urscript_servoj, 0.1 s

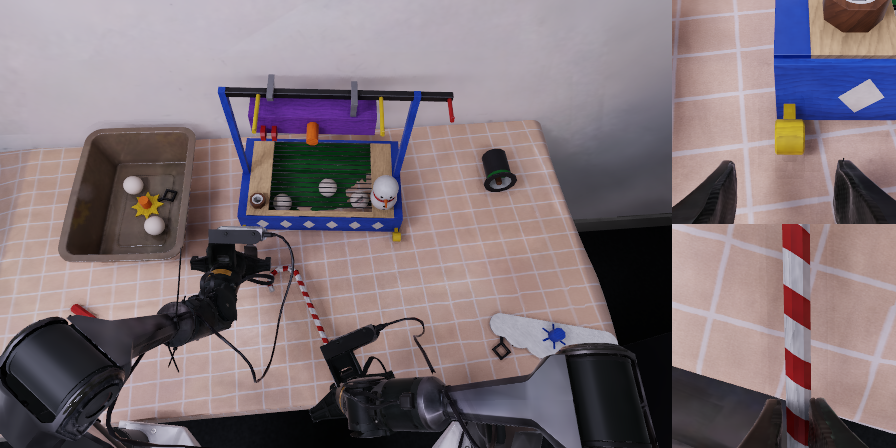R joints 83 85 -38 -13 44 73, 65 -69 56, 14 6 -99, 33 -94 -2, 9. L joints -41 103 -37 -58 -31 28, 353 122 55, 77 -7 -64, -9 -100 0, 42. Camera 4 -29 856, 43 -5 -90, -8 -100 2
servoj([1.4539, 1.4866, -0.6638, -0.2350, 0.7607, 1.2660]) # right
rq_move(232) # right
servoj([-0.7075, 1.7979, -0.6387, -1.0143, -0.5387, 0.4923]) # left
rq_move(149) # left

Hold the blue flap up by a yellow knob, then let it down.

servoj([1.4882, 1.5312, -0.7340, -0.2597, 0.8187, 1.4142]) # right
rq_move(255) # right
rq_move(148) # left
